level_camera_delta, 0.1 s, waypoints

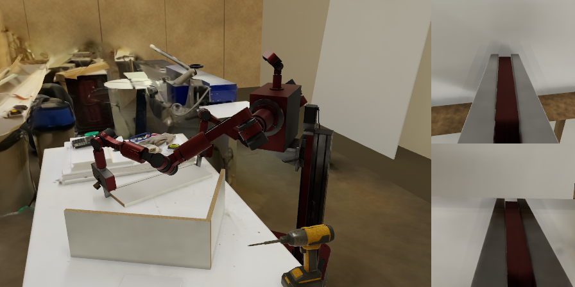R -98 851 1969, -15 98 -13, -65 0 76, 0. L -516 851 1618, 2 98 20, -63 -15 76, 0. Base. Head 28 45. Camera 865, 0 34 94, 100 0 0

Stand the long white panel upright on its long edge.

R497499498501500501500 L502500499500500500500 B500500500 E498498
